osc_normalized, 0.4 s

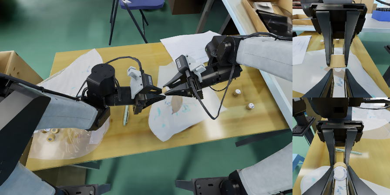R 285 -79 135, -10 91 -41, 99 11 -1, 20. L 282 -57 113, 10 -98 -16, -99 -10 2, 20. Camera 52 12 551, 45 -5 -89, -5 -100 3

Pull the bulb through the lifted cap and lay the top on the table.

[0.005, 0.001, 0.003, 0.001, -0.009, 0.001, 1.00, 0.001, 0.004, 0.003, 0.000, 0.000, 0.000, 0.61]
